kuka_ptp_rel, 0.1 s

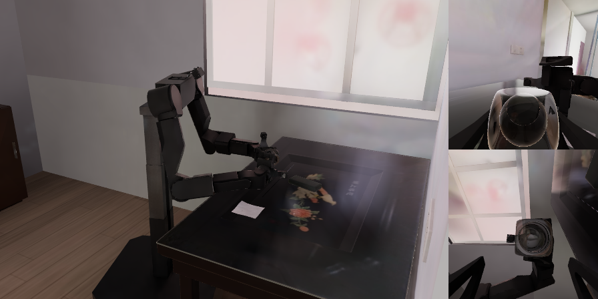R joints -15 15 13 -86 -114 -9 67, 545 -62 174, 19 98 8, -4 9 -99, 99. L joints 15 -15 -20 81 23 -47 11, 547 20 174, 43 -87 25, -90 -43 4, 59. Torso joints 57. Base. Camera 633 -1734 840, -16 93 -34, 99 17 0

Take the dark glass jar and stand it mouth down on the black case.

R: PTP_REL {A1 0.33, A2 0.69, A3 -0.56, A4 0.00, A5 -0.58, A6 0.29, A7 0.73}
R: GRIP(99.6)
L: PTP_REL {A1 0.08, A2 -0.57, A3 0.24, A4 0.69, A5 3.31, A6 2.34, A7 -8.01}
L: GRIP(46.2)
